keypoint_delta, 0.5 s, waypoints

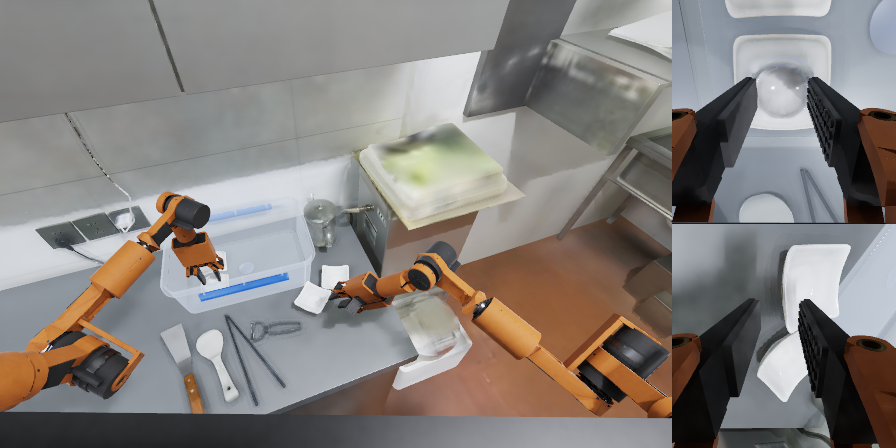R 3 761 440, -47 82 33, -73 -57 37, 25. L -370 790 529, -3 100 8, 96 0 28, 34. Base. Camera 846, 0 73 69, 100 0 0

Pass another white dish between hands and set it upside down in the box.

R473541515503503498496498500 L503452498525500510472499494 B500500500
